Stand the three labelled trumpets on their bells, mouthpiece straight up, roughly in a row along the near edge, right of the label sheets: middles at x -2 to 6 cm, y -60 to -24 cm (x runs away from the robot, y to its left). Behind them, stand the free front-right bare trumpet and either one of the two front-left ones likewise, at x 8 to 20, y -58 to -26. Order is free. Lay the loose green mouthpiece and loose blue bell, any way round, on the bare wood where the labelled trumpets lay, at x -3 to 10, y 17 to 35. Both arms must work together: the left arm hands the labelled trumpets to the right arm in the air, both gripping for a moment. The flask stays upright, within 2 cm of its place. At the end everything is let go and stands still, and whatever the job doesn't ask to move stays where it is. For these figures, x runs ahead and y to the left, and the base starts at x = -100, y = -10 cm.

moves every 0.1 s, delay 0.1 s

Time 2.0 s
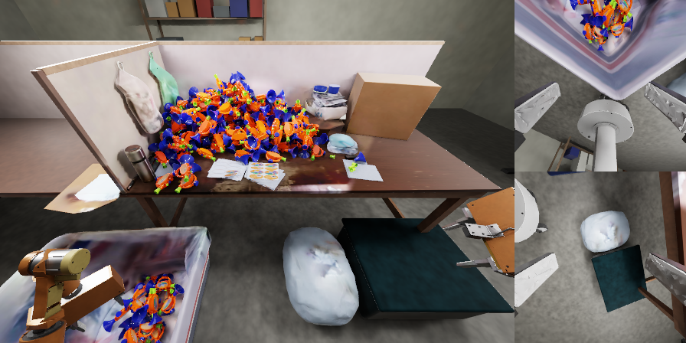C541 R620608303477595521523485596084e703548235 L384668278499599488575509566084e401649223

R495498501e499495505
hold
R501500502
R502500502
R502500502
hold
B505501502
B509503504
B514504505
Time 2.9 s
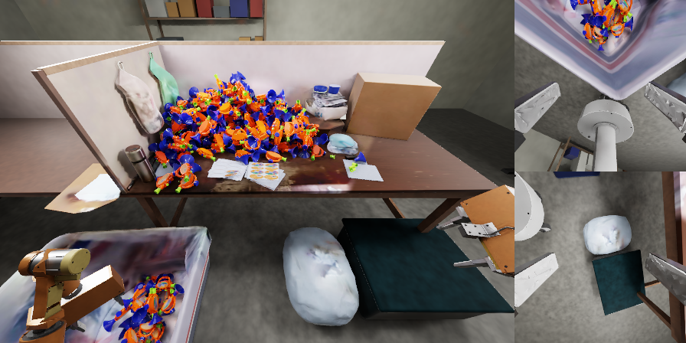C541 R619608304476595520521485597084e702545239 L384668278499599488575509566084e400649224

B517505507
B518506507
B518506507
B518506507
B518505507
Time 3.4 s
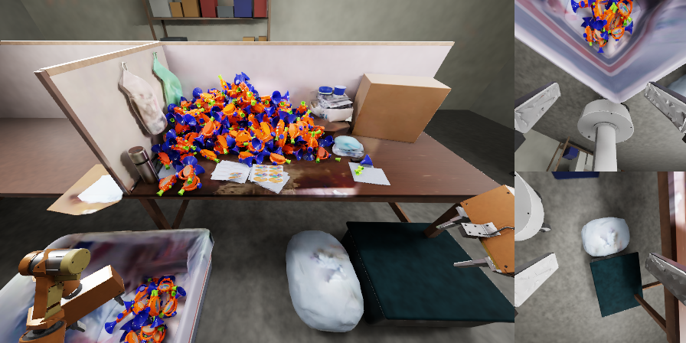C541 R617607306476595520522485597084e700544240 L382667283499599488575509565084e398648228

B518505507
B518505507
B518506507
B518506507
B518506508
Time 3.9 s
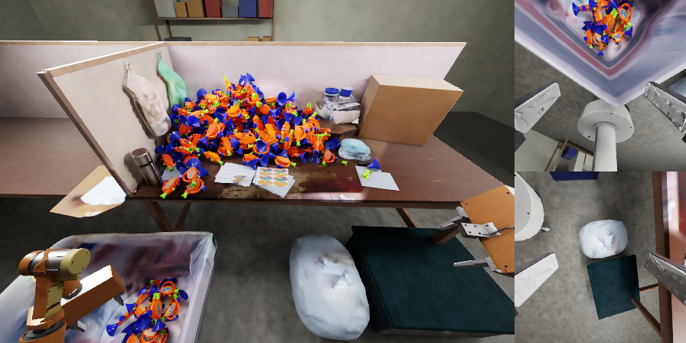C541 R619607305476595519520485597084e703543240 L385667278499599488575509566084e402648224

B518506508
B518506507
B518506507
B518505507
B518505507
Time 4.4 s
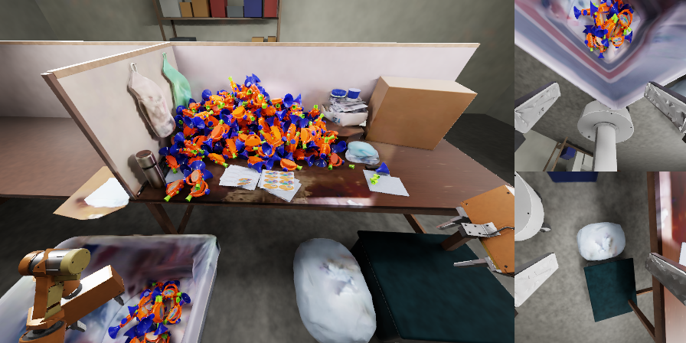C541 R619602304476595520521485597084e703538238 L384662279499599488575509566084e401643224

B518505507
B518506507
B518506507
B518506507
B518506507
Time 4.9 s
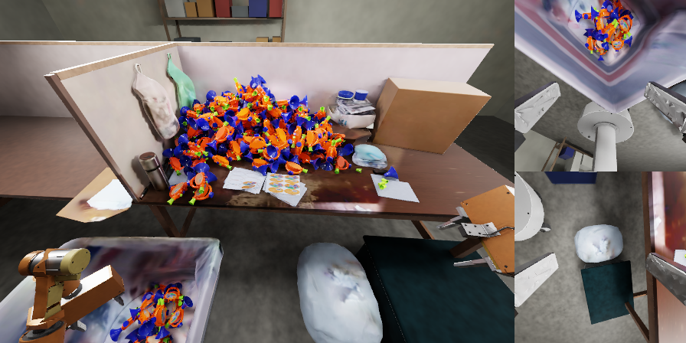C541 R620609304476595520521485597084e703546238 L385670279499599488575509565084e401650225

B518506507
B518506507
B513504505
B509503503
hold
